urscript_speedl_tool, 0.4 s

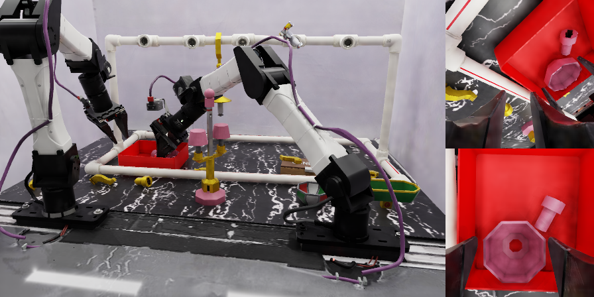R -185 334 984, -74 66 11, 16 1 99, 91. L -307 275 949, 15 93 33, 71 -33 62, 32. Camera 383, 0 31 95, 100 0 0

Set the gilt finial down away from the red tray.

speedl(in_tool([0.008, -0.045, -0.118, -0.52, -0.35, 0.05]), a=5) # right
rq_move(147) # right
speedl(in_tool([-0.071, -0.023, -0.003, 0.21, 0.18, -0.54]), a=5) # left
rq_move(132) # left
